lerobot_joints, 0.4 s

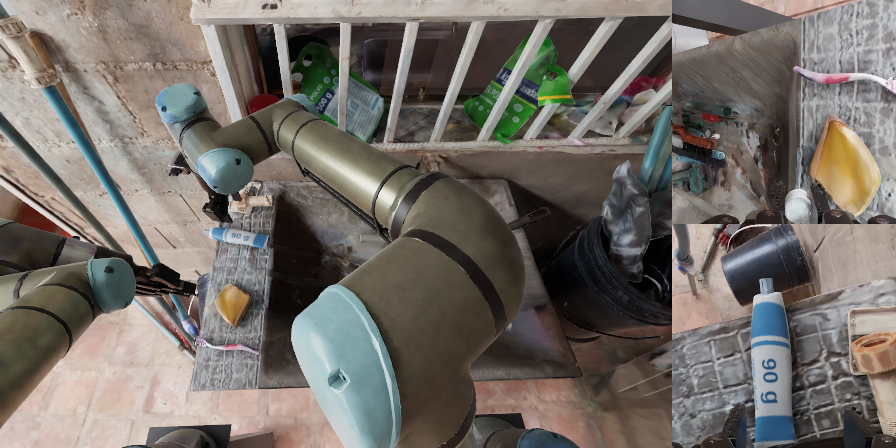R joints 126 -50 66 -107 -91 141, 530 245 126, 2 0 -100, 97 -25 2, 60. L joints 100 -98 136 -118 -134 14, 317 303 149, 0 -70 -72, 0 72 -70, 17. Camera 83 14 773, 52 -3 -85, -3 -100 1
{"right_j1.pos": 126.1, "right_j2.pos": -50.5, "right_j3.pos": 66.4, "right_j4.pos": -106.8, "right_j5.pos": -90.7, "right_j6.pos": 140.9, "right_grip.pos": 69, "left_j1.pos": 99.9, "left_j2.pos": -98.5, "left_j3.pos": 136.0, "left_j4.pos": -118.5, "left_j5.pos": -133.8, "left_j6.pos": 14.2, "left_grip.pos": 19}

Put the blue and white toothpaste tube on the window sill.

{"right_j1.pos": 128.7, "right_j2.pos": -41.3, "right_j3.pos": 55.2, "right_j4.pos": -103.6, "right_j5.pos": -89.7, "right_j6.pos": 144.6, "right_grip.pos": 69, "left_j1.pos": 101.0, "left_j2.pos": -98.2, "left_j3.pos": 135.9, "left_j4.pos": -117.3, "left_j5.pos": -134.8, "left_j6.pos": 15.9, "left_grip.pos": 0}
